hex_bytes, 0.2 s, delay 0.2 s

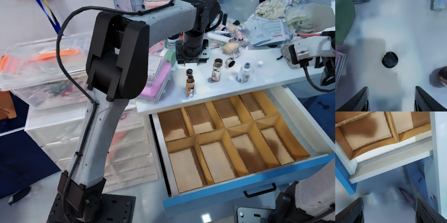R 368 375 381, 8 98 16, 6 -16 98, 51. L 59 484 566, 2 93 37, 100 -2 -1, 45. Camera 567, -4 80 59, 100 5 0

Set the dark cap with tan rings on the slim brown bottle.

8008008008008008007C98058007FE8008008008C3
